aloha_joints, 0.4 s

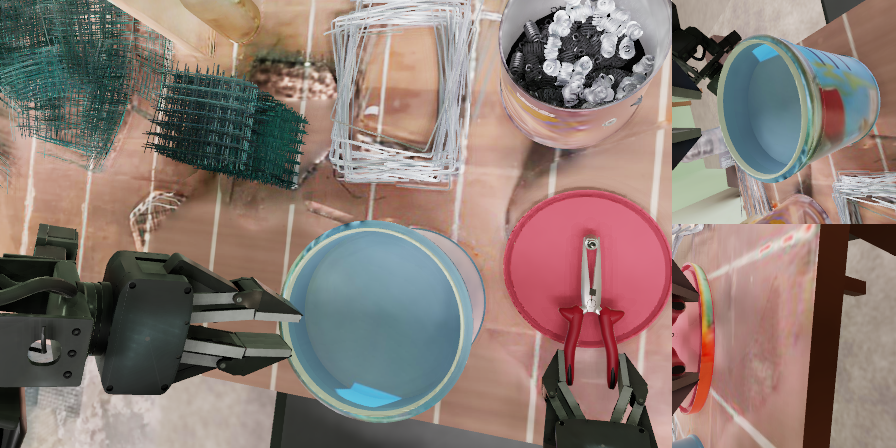R joints 44 -42 23 -110 149 3 25, 184 -247 35, 74 9 -67, -12 99 0, 53. L joints -13 42 -49 -156 157 -63 70, 214 10 295, -3 -66 -75, 97 -19 13, 22. Camera 296 -152 703, 0 29 -96, 13 -95 -29
[-0.221, 0.735, -0.854, -2.720, 2.739, -1.106, 1.227, 0.21, 0.770, -0.740, 0.407, -1.921, 2.598, 0.056, 0.440, 0.49]

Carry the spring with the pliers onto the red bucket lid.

[-0.221, 0.735, -0.854, -2.720, 2.739, -1.106, 1.227, 0.22, 0.754, -0.724, 0.417, -1.883, 2.606, 0.074, 0.418, 0.39]
